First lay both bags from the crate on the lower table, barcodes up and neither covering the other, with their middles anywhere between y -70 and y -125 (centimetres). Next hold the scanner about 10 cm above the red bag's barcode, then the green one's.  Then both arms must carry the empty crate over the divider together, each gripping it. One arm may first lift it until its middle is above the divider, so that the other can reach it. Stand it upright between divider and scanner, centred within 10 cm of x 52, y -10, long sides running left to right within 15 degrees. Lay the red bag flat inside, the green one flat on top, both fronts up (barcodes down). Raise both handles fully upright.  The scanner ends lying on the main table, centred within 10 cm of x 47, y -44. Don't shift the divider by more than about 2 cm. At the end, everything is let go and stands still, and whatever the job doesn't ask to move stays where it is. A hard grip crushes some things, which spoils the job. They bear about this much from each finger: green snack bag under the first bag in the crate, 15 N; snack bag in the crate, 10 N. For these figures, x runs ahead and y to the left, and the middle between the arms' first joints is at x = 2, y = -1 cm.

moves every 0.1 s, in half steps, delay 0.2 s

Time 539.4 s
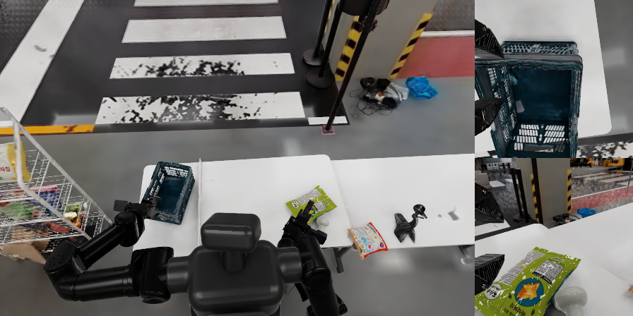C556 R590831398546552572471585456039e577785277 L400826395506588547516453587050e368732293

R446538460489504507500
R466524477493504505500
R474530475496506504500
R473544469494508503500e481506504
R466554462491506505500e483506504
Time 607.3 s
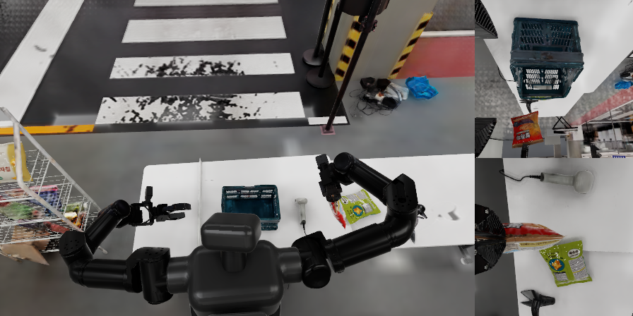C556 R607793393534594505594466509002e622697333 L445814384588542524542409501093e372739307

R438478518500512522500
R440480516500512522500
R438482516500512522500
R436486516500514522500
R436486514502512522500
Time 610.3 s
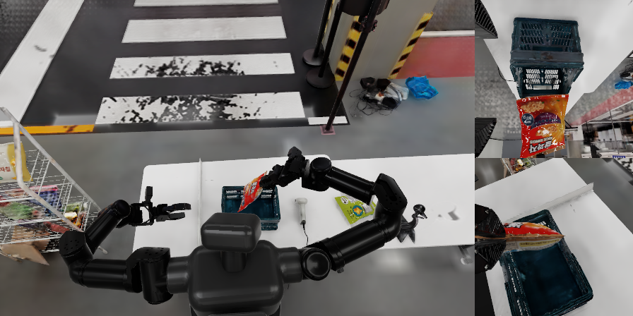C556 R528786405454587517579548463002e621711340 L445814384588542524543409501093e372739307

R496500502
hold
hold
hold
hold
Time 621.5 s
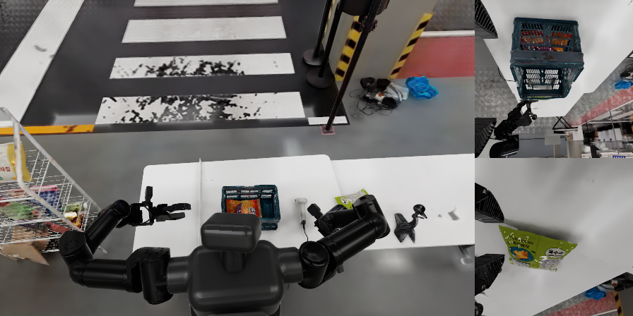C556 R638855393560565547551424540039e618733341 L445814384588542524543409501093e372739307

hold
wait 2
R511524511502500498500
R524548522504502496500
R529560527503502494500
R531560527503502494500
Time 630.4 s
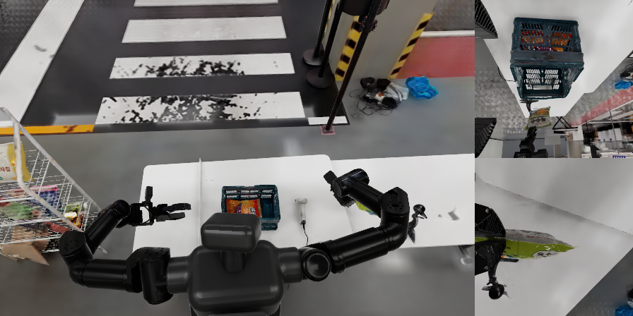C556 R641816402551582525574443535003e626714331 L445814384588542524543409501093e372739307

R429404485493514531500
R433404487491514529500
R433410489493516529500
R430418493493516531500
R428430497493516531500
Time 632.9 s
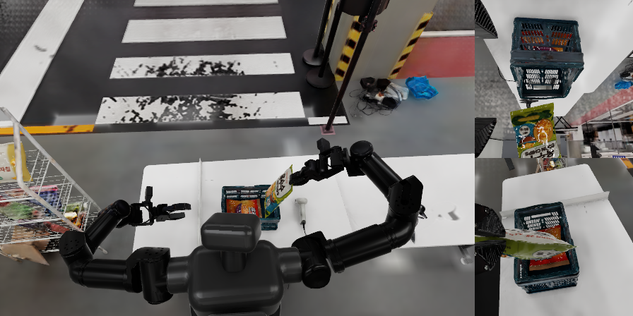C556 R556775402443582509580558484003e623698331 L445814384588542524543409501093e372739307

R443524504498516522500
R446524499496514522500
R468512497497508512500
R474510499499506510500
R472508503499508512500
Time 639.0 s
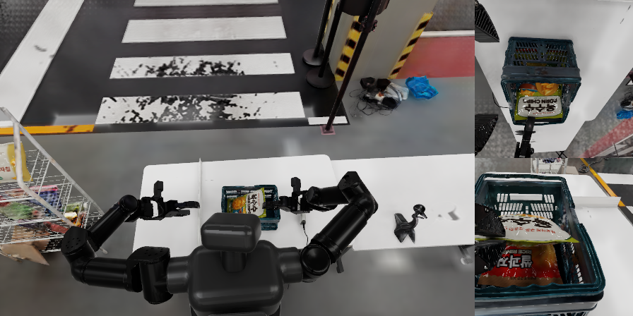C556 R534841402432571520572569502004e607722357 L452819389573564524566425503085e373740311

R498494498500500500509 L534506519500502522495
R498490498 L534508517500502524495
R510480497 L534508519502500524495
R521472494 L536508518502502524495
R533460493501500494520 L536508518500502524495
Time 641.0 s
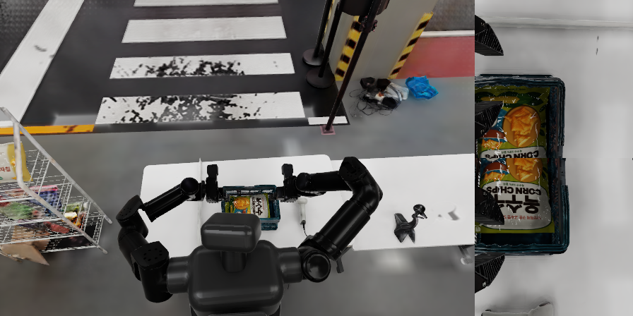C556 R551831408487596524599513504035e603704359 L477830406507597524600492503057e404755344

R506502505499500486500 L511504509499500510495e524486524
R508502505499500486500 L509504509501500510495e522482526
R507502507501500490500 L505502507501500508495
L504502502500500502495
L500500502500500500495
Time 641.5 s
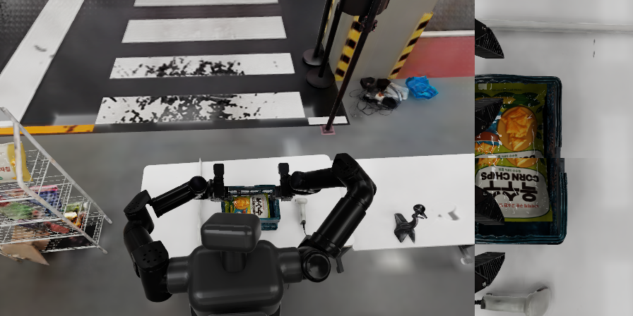C556 R552831410498597524600501505035e599703362 L480831407499597524600500503050e409754348

L500500502500500500495
L500500500500500500495
L500500500500500500495
L500500500500500500495
L500500500500500500495
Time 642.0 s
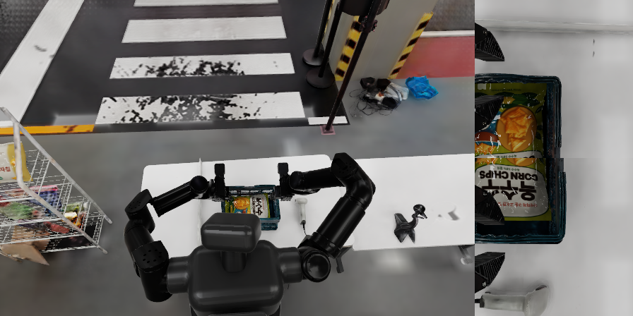C556 R552831410499597525600500504035e599703362 L480831407499597524600500503042e410754349

L500500500500500500495
L500500500500500500495
hold
hold
hold
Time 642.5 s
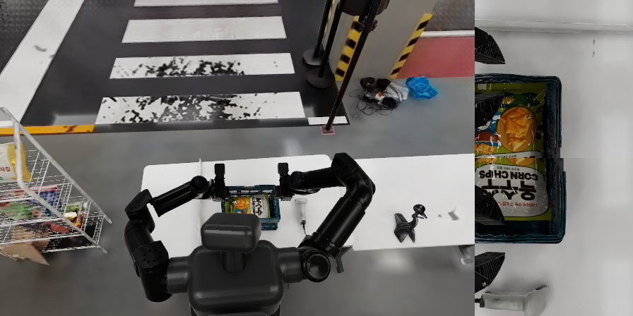C556 R553831410499597524600500504035e599703362 L480831407499597524600500503036e410754349

hold
R504520500500502500495 L500520500500500500494
R506540501500504498495 L500542500500500500494
R504542498 L498546496500500502495
R500534498 L499538494
R498528502 L500532498
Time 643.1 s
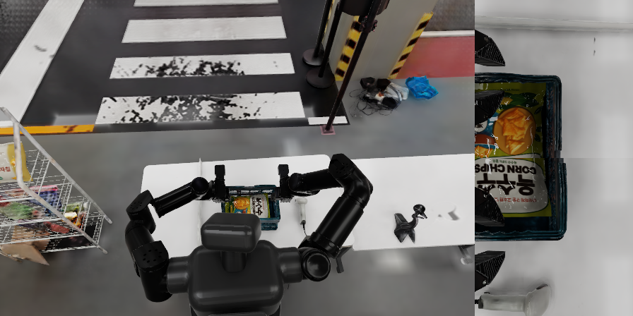C556 R554837410500597524600499502031e597706364 L480837408499597524600500503030e411755348

R496528502 L500532498
R496518502500498500482 L500524498498498500482
R498510502500498502482 L500514498498498500482
R498502502500500502486 L500506498500500500487
R502498500500500500495 L500502498500500500495e496490504
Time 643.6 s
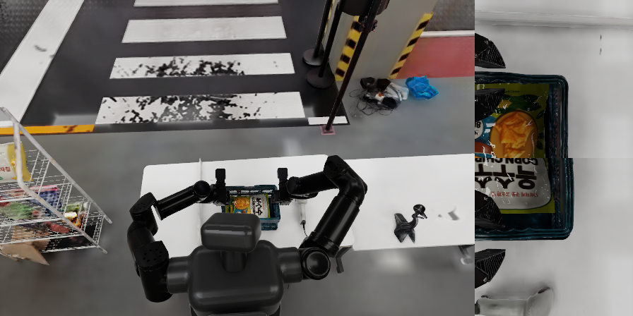C556 R553842410499597524600500503018e595710366 L480842408499597524600500504017e412757348

R502490500 L502492496500500498495e493488505
R498482500500500502500 L502484498500500498495
R494472503 L504474502500500496500
R491466505501500506500 L507468507502500496506
R484464498501500508500e522486482 L511462507503500494500
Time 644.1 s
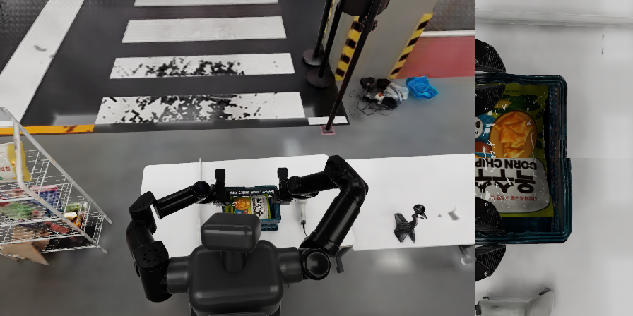C556 R553839410499597524600501502014e597708364 L481840406501597523600498503015e411755349

R482462498501500508500 L515460508501500492500
R474458497501498508500 L521458508501500492500
R470456497499498508500 L525456511503500492500
R462458494499498510500 L531456511503500490509
R456462494501498512500 L537458514503500488500
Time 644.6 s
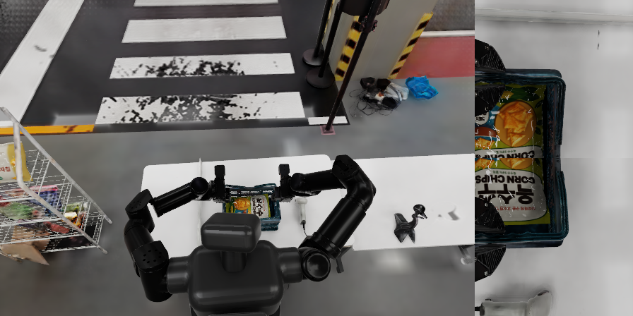C556 R551831409495597524600505501015e601704361 L483832407505597523600494503015e410753349

R451464489500498516500 L543462514501500486500
R447466489498498516500 L547468511501502486500e509486513
R451470489499498514500 L541472512501500488507e511488513
R450472493501498514500 L539476512501500488500
R451474491500500516500 L545478512501500486500
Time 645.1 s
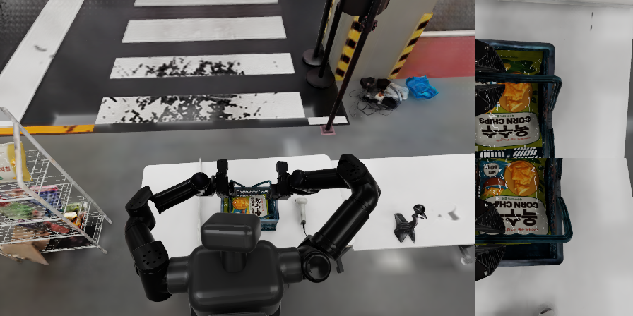C556 R541824407484596524599516502014e603702359 L493823410515596524599483503014e411751351

R450476493500500516500 L545478514501498486500
R450480493501500514500 L547482513501500488506
R452484493501498512500 L543488510499500488500
R467490493501498508500 L528492505499500492500
R472494495499500506500e502512500 L522494504500498496500
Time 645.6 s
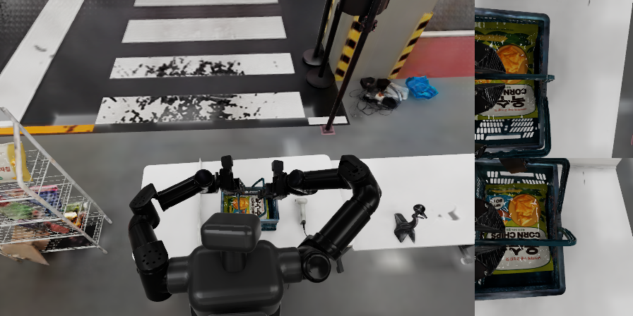C556 R529819406473593524596527502014e603702359 L505819413527593525596472503011e415751353

R473496493499500506500 L524496504500500496500
R474496495 L524498502500500496514
R480496496500498504500 L516500504500500496500
R484496496 L512500501500500496496
R486498499500500504500 L510500503500500498490
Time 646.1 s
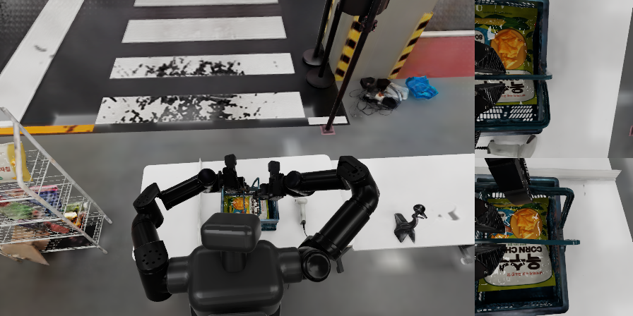C556 R524818405469592524595531502014e603704359 L510818413530592525595468503019e418751354

R484496500 L514500501500500498491
R482496498502500504500 L516498502
R482496498 L512498501500498496500
R488498497 L508500503
R494498499
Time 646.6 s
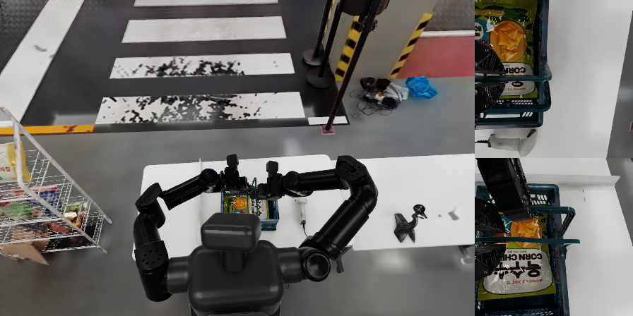C556 R521818405467591524594533502014e602704360 L513818414532591525594466503010e419752354

hold
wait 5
R494500499 L496500500
R488500499 L494500499
R488494499 L492494499
R492488499 L494488497
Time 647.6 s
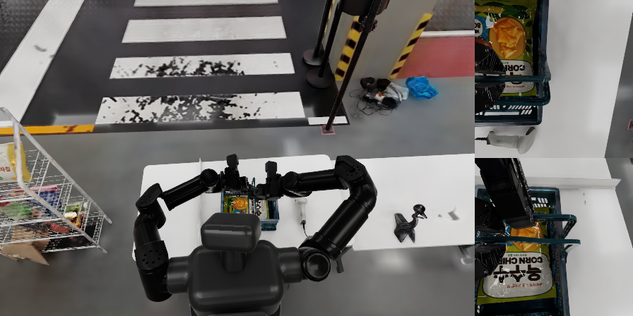C556 R519818405467591524594534502014e602704360 L513818414532591525594466504010e419752354

R496480502 L496478498
R500472502 L498472500
R506468501 L494466501
R510466501 L488466499
R532464497 L467464493
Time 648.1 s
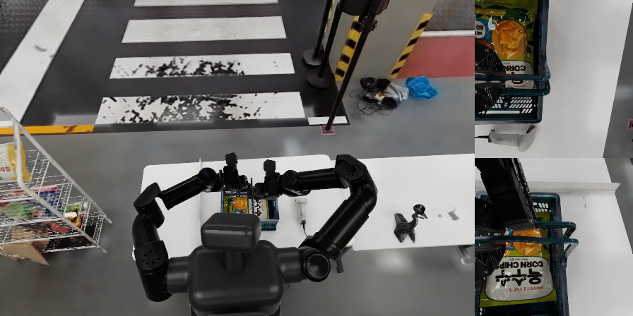C556 R518813404467591524594533502014e603702359 L512813413533591525594465504010e417751354

R555464495 L447462487
R551474497 L453470489
R553478495507498495540 L453474483507504507540
R563478490513496491540 L447478471513506511540
R547484491509498493540e541512452 L458482478511504509540
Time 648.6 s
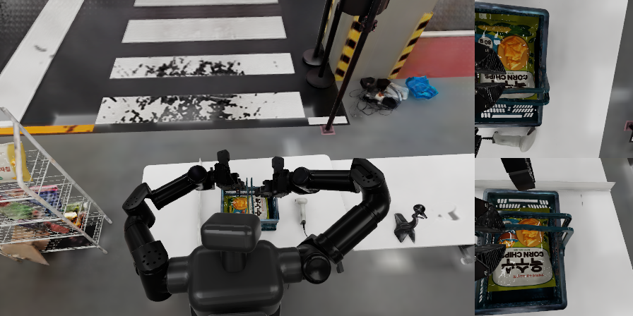C556 R529805403468591525595532504022e612701350 L501806411531591526594467503019e408748351

R545488488513496489540 L461488470515506512540
R557488490524494484540 L450492461522508518540
R546494484517496490531 L462496462517506516533
R542496482515496489517 L466496460515506516520
R551492489519494486507 L457496466518506518509
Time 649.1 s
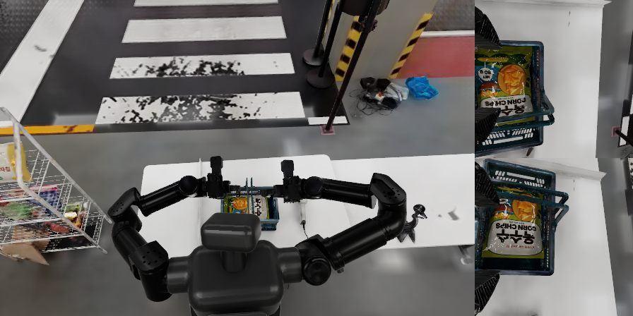C556 R542803400476590538597521512087e622705336 L489802404521590539598479495084e398746345

R546494484515494487500 L462498462515506516500
R525496492509498493500 L478500474507504507500e479482488
R519496496509498495500 L482498480507504507500e481480492
R525496494511498493500 L477496484509504509500
R523498492509498495500 L480498480509504509500
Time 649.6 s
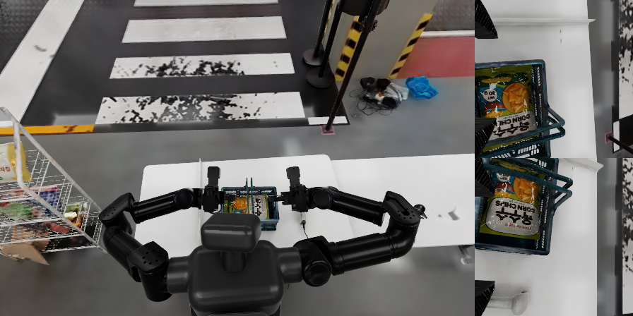C556 R553801398484586549598508519094e628714323 L481801398513586550599492489093e391745339

R517496494506498497500 L481498484507502507500
R516496498506500497500 L485502484503502506500
R514496499506500497500 L487500489504502504500
R514496499504498496500 L487500489506502505500e488482497
R514496497504498496500 L487502487505502507500e490480497
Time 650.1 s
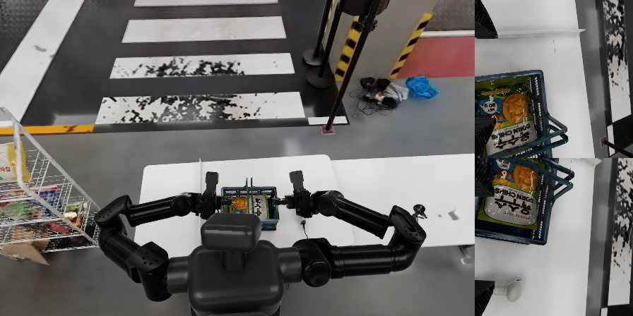C556 R557801397486583554598503520094e630721315 L477800395509583555599497487093e389743337

R512496501506500497500 L489500489503502506500
R504498500 L493500493
L496498498
hold
hold
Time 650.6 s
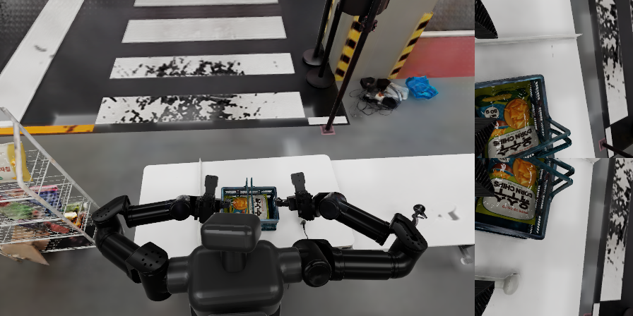C556 R559800397488582556598500521094e631725311 L475801393508582557599500486093e387741337

hold
hold
hold
hold
hold
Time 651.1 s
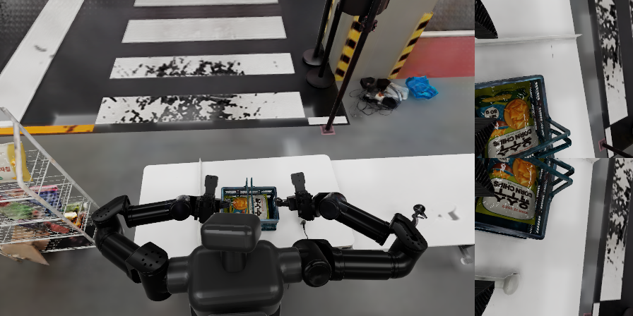C556 R559800397488582556598500521094e631725311 L475800393507582557599501486093e387741337

hold
hold
hold
hold
hold
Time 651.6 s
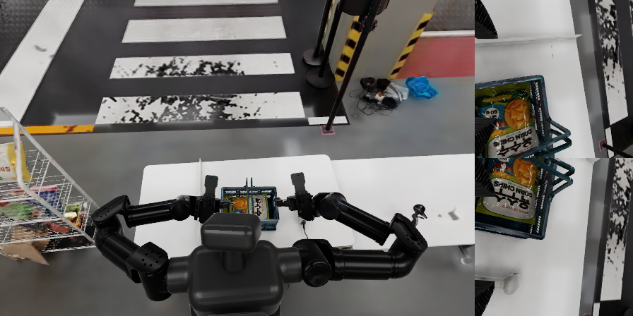C556 R559800397488582556598500521094e631725311 L475800393507582557599501486093e387741337

hold
hold
hold
hold
hold
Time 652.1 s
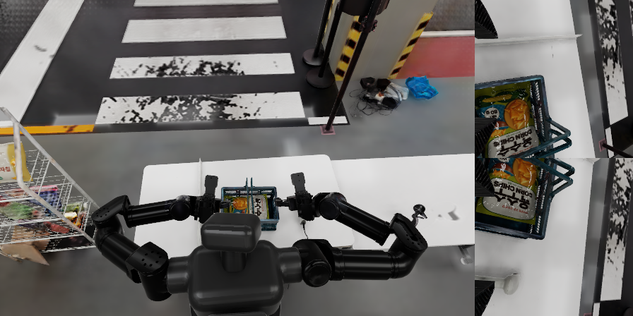C556 R559800397488582556598500521094e631725311 L475800393507582557599501486093e387741337

done
